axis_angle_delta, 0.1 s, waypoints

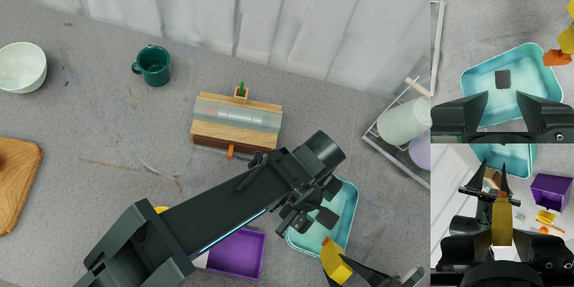R 295 -173 195, 64 69 -34, -74 43 -52, 32. L 414 -162 71, 4 -49 -87, -85 44 -29, 45. Camera 210 0 780, 38 9 -92, 24 -97 0

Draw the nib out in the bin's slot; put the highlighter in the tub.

right position: -0.9 1.2 0.0; rotation: 0.09 0.90 0.42 5.2; gripper: 0.0
left position: 0.1 0.8 2.0; rotation: -0.60 -0.80 -0.10 1.9; gripper: 4.5
